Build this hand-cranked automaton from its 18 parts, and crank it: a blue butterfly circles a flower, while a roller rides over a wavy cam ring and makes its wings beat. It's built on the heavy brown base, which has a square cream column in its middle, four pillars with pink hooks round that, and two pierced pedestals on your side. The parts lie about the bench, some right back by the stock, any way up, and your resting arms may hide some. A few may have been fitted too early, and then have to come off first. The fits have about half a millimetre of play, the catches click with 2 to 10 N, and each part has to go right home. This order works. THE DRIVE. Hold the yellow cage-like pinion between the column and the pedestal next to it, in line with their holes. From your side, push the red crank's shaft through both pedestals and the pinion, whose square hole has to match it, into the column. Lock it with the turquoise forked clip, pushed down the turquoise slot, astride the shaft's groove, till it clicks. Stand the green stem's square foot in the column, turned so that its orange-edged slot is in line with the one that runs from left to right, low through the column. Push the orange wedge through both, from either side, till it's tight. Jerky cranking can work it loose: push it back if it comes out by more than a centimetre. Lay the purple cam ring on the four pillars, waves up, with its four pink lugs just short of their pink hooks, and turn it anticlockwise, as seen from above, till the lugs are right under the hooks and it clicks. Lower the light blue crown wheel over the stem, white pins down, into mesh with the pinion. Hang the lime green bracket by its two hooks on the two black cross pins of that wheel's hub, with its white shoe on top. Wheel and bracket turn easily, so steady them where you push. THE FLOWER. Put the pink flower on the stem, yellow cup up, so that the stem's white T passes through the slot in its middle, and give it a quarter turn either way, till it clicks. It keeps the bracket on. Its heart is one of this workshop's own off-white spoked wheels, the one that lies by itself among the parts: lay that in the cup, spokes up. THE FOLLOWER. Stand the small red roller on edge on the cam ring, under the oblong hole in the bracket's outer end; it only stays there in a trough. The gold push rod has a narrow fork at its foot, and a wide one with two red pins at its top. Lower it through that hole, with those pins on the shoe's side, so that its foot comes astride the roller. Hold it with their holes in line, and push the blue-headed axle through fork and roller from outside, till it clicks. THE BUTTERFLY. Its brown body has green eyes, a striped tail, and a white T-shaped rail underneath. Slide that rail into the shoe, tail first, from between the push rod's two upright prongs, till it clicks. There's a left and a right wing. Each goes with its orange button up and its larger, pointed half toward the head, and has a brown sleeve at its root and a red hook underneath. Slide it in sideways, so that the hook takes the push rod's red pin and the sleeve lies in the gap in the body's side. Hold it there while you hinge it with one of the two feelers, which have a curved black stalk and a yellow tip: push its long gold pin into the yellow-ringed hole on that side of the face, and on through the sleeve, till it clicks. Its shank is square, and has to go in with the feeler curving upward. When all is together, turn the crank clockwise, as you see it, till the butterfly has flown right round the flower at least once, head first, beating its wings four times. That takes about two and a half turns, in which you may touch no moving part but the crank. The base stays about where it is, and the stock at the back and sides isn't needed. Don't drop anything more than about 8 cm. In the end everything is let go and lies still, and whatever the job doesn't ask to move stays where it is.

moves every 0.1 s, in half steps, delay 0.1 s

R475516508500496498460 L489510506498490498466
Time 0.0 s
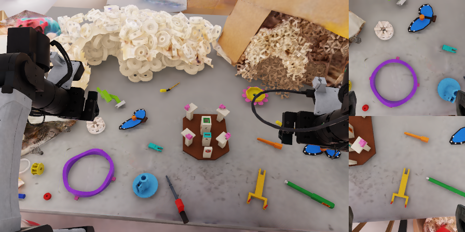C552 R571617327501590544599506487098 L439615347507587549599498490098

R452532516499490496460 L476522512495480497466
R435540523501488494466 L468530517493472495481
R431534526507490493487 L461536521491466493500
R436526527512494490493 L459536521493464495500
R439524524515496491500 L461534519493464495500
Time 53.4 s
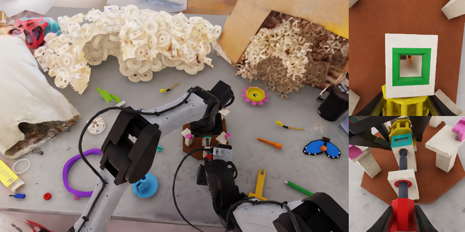C552 R525674344492548588598518499020 L529678371516594529599483501040

R504522487491500495490
R504518489493500497490
R504518489493500497490
R503512493493500497490 L500498502502498498490
R502508498496500499490
R500502502
R499498504500500500490
R499498506
R499498508 L500496502
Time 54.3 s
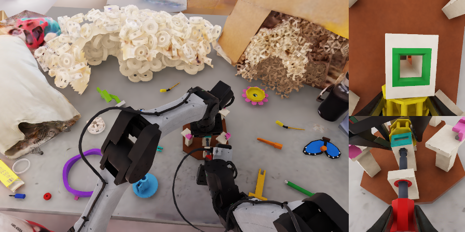C552 R525674344492548587598518499020 L529678371516594529599483501040

R500498510
R500498514
R500498512
R500498512
R500498510
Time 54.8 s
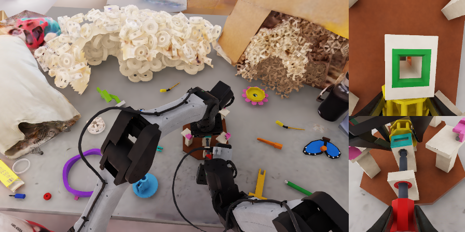C552 R525674345493548587598518499020 L529678371516594529598482502040

R500498510
R499498508
R499498508
R499498508
R499498508
R499498508
R499498508
R501498506
R500498502 L498496500
R501498504 L500496500
R501498506 L500496500
R499498508
R499498508 L500496502
R499498508 L500496502
R499498508
R499498508
R499498508 L500496500
R499498508
R499498508
R499498508
R499498508
R499498508
R499498508
R499498508
R499498508
R499498508
R499498508
R501498506
R501498504 L500496502
R501498504
R501498506
R499498508 L500496502
R500498510
R500498510
R499496508
R499498508
R499498508
R499498508
R499498508
R499498508
R499498508
R499498508 L500500502500500500514
R499498508 L502504502500500500514
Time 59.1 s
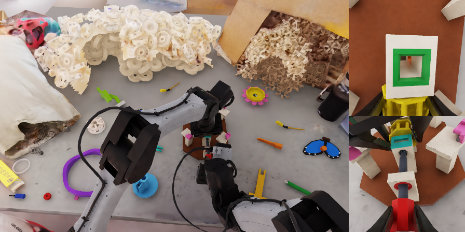C552 R525674345493548587598518499020 L529678371516594529598482502040

R499498508 L502504502500500500513
R499496508 L497520496
R499496508 L490550489491500508500
R499496508 L486568488490500512500
R499496508 L486572486488500512500
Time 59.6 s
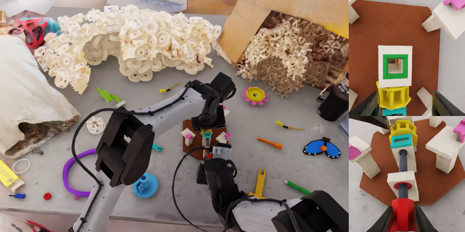C552 R525674345493548587598517499020 L531669373521592534597477501052

R499496508 L486572486488500512500
R499496508 L486570486488500512500
R499496508 L488564490489500510500
R499496508 L493552493493500507500
R499496508 L495534497495500505500
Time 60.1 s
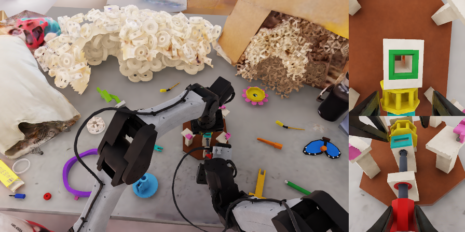C552 R525674345493548587598517499020 L529676371517594530598482502052

R499496506 L500512500
R499496506 L503498504
R499496508 L503494504
R499496508 L503494504
R499496508 L503494504
R499496508 L503494504
R499496508 L500496502
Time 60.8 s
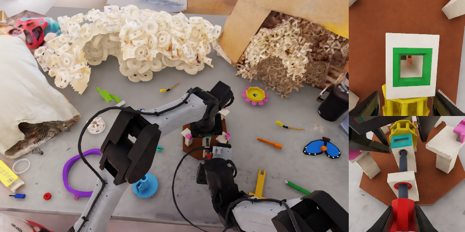C552 R525674345493548587598517499020 L530678371517594529598482502052

R499496508
R499496508
R499496508
R499496508500500502507 L497488496
R499496508 L495476493
R498490511503500504500 L492460487
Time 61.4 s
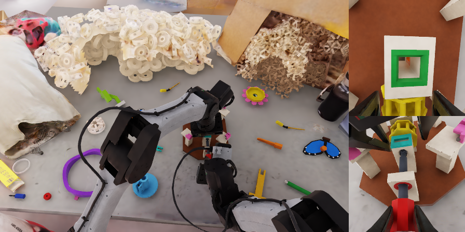C552 R525674345493549587598517499020 L529678371517594529598482502052

R498484512505500505500 L489444484
R497482517507500505500 L488430480
R497480519507500505500 L491418481
R497480521507502505500 L493414481505500495500
R498480525507502505500 L496424487507500495500
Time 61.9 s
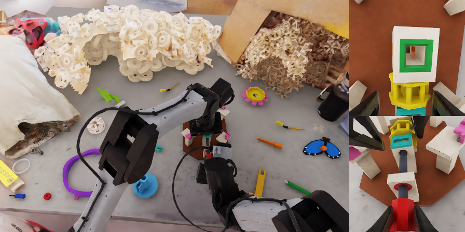C552 R525674346492549587598518499020 L528673369515595527599484502052

R498482527507502505500 L498440488507500495500
R499480531509500505500 L500454490505500495500
R499480531509500505500 L501460492505500495500
R499474529511502504500 L501460492505500495500
R499470529513502504500 L501460492505500495500
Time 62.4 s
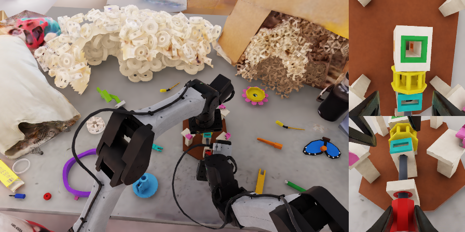C552 R525674348492549587598519498020 L527670369515595528599484502052

R498468527513502504500 L501462494505500495500
R499464529515504504500 L499474496
R499458531517504505500 L498494498
R499458531517504505500 L497508496
R499458531517504505500 L497514496
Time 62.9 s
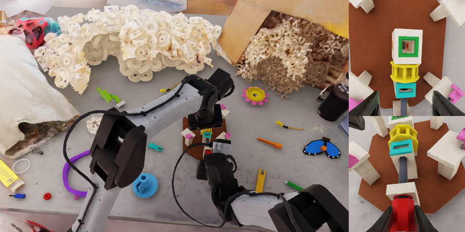C552 R525674348492549587598519498020 L527664369518594530598481502052

R499458529517504505500 L498514498
R501458528517504505500 L500510498
R501458528517504505500 L500508500
R501458528517504505500 L500508500
R498460527517504505500 L500508500
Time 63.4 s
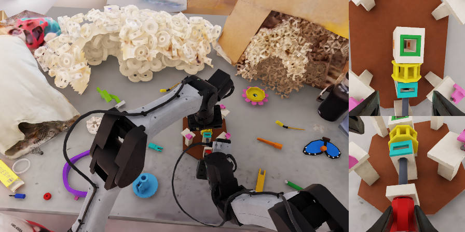C552 R525674349492550587598518499020 L527665368517594530598481502052

R500460524517504505500 L500508500
R500460522517504505500 L502506500
R498460523517504505500 L502506500
R500460522517504507500 L502506502
R500460522517504507500 L502506502
R500460522517504505500 L502504502
R500460522517504505500 L502504502
R500460522517504505500 L502504502
R498460523517504507500 L502504502
R500460522517504507500
R500460522517504505500
R498460523517504505500 L502496502
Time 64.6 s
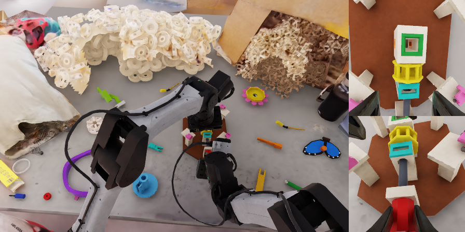C552 R525674349492550586598518499020 L527666368516594529598482502052

R500460522517504505500 L500496502
R500460522517504505500 L500496502
R498460523517504507500 L500496502
R500460522517504507500
R500460522517504507500
R498460523517504505500
R498460523517504505500
R499468516513504506490
R498474512511502504490
R500478510509502503490
R499484506507502503490
R498488502504502501490
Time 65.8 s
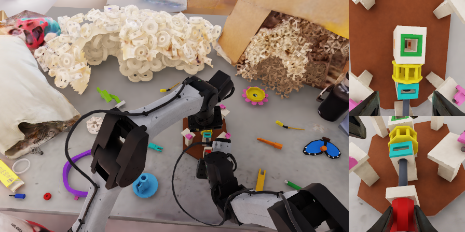C552 R525674349492550586598518499019 L527666368517594529598482502052

R498492498502500502490
R500494498
R500494498
R500494498
R500494498502500500519
R500494498502500500519
R498494498502500502514
R488486500505496503500
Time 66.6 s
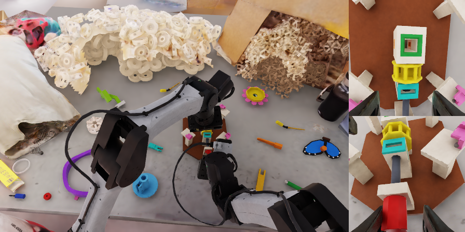C552 R527676349495552585599516496037 L527666368517594529598482502052

R486484502507496505500
R486484502507496505500
R490486502505496505500
R490488504505498503500
R490490504505498503500
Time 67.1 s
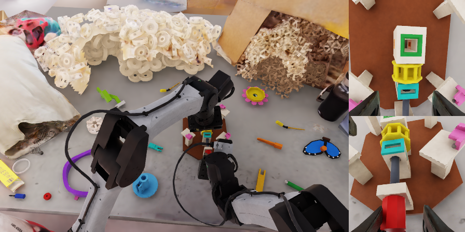C552 R527675349495550586599517496037 L527666368517594529598482502052

R490494502
R492498501
R496500501
hold
hold
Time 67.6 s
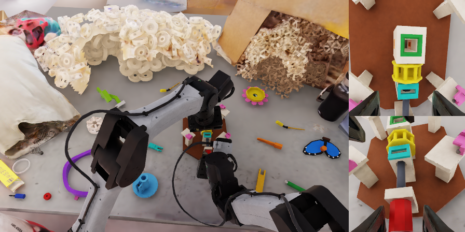C552 R525673349494549587598518497037 L527666368517594529598482502052

hold
R499500492 L473494507492486499495
R498496486498498500500 L444488515485474496495
R500496486 L447490511485476496494
R505494479 L431494510479470497494
R506498473 L429492502475466496494
R506498464493500497500 L426490494472462492500
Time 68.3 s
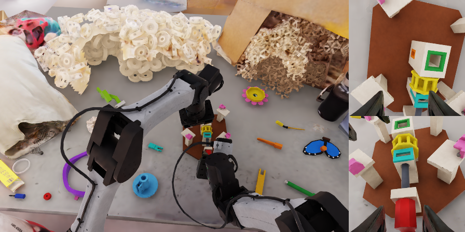C552 R525671347492547588598520499037 L518665373514596525597481518042

R508496462493500497500 L418490495470458491500
R510496462493502495500 L417492490470458491500
R514500461493504493500 L420492483470458491500
R530512462486502486500 L423494476470458491500
R549520463480500479500 L424498470468456491500
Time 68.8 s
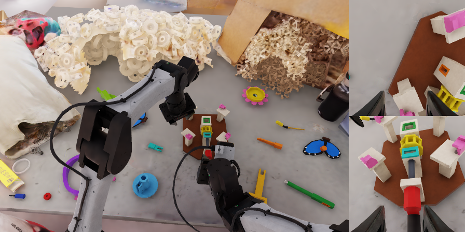C552 R524666341489546588598521501037 L502665376514598515587481545041

R568534468473494470500 L426502468468456489500
R577546473465486463500 L427506466468456489500
R574556471459476460500 L429506465468456489500
R564554469455466463500 L433506465468456489500
R553534467457458471500 L437506462468456489500
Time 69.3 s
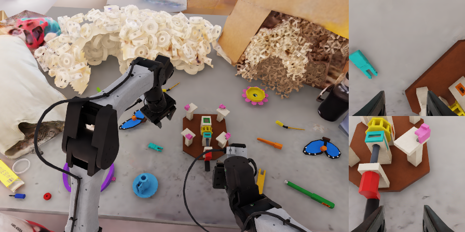C552 R539673337496562578600504502037 L487668375516599505570485570041

R549518467460452476500 L438510460468456489500
R546506462463446486500 L442512455468456489500
R543502454464440492500 L444514455468454489500
R540486449472436505500 L456522455470460489500
R534470448480434513500 L466528457474464488500
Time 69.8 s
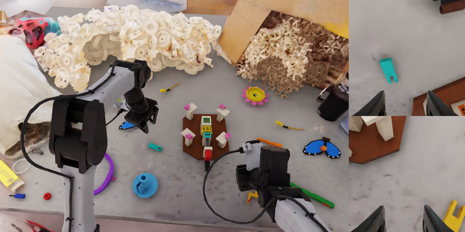C552 R554672334487576564597497522037 L475673372521598494548495587041

R525456453491438522500 L490532463482476491500
R516444461502442526500 L509532470488486492500
R498450466507450527500 L517524479495494495500
R502444473515460528500 L514510486497496494500
R507438479521466527500 L510502484497498496500
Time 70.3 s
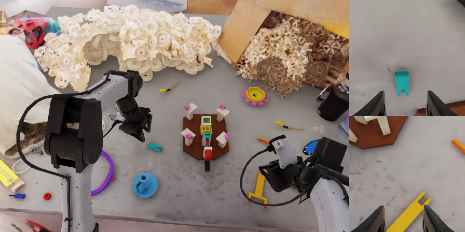C552 R565662329466573559589505545037 L473680369524597491540499592041

R514434486525474526500 L509498482495498497500
R523428492528480524500 L507498479493498497500
R525430494530482523500 L506496477493498497500
R528432495530486523500 L504496475491498497500
R513448494524488520500 L505496479493498497500
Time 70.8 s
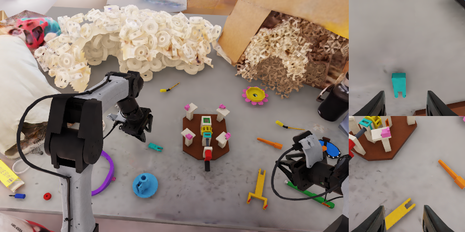C552 R575651329457559568585503552037 L473681369524597491539499592041

R507456495519490519500 L504492485
R507460495517494517500 L502494488
R516462497517496517500 L501498492
R516466497515498516500 L499502494
R510470496513498516500 L497502496
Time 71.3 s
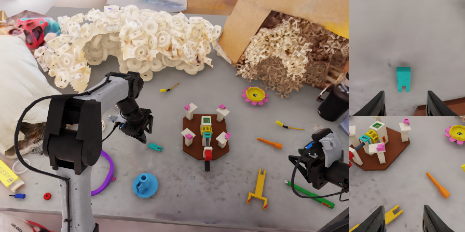C552 R581645330454550573584500554037 L474679367526596490538499592041

R506472497511498516500 L497502496
R503474495509498515500
R504474497509498515500
R505476495509500515500
R505476495509500517500
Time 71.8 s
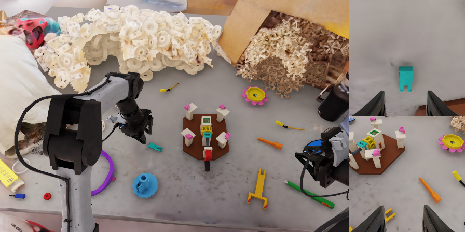C552 R584643331453546575584496554037 L474680367526596489538500592041

R501480496505500515500
R497484496505500515500
R493486495503500516500
R491488493503500516500
R491488493500500514500
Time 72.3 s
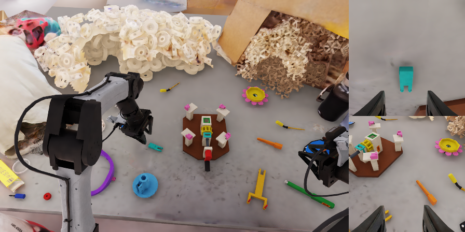C552 R585642331453544576584496554037 L474680367526596489538500592041

R493488493500500514500
R493490495500500512500
R495492497500500510500
R495496497499500506500
hold
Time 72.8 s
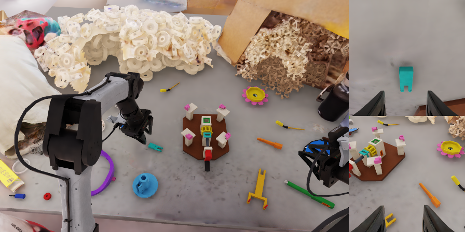C552 R584640330450541577584501554037 L474680367526596489538500592041

hold
hold
hold
hold
L508518499
L512530496
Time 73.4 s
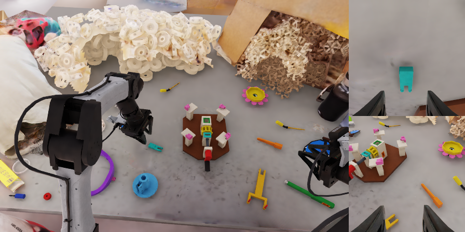C552 R584640330450541576584501554037 L474680366526596489538500592041

L513530496
L517530503502500500500
L515528508
L513530508
L511526506
